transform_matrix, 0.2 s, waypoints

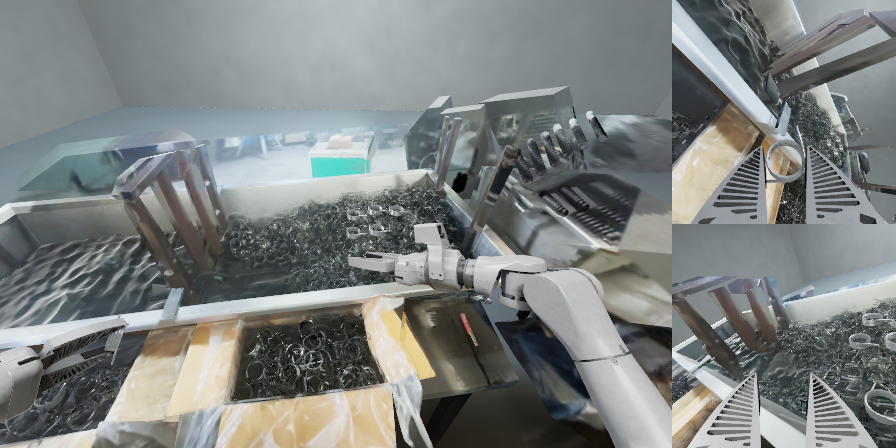R 556 -45 298, 55 75 -37, 65 -66 -38, 65. L 349 453 288, 80 -37 -48, 30 -45 84, 53. Base. Camera 53 26 776, 81 -1 -59, -1 -100 0
right matrix: 0.525 0.653 0.546 0.556 0.035 -0.658 0.752 -0.045 0.850 -0.376 -0.368 0.298; gripper: 0.065
left matrix: 0.526 0.301 0.795 0.349 0.814 -0.450 -0.368 0.453 0.247 0.841 -0.481 0.288; gripper: 0.053
base: 0.000 0.000 0.000

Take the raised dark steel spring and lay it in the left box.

right matrix: 0.543 0.597 0.590 0.582 0.136 -0.756 0.640 -0.079 0.828 -0.267 -0.492 0.274; gripper: 0.066
left matrix: 0.502 0.366 0.783 0.339 0.793 -0.556 -0.249 0.503 0.344 0.746 -0.570 0.263; gripper: 0.013
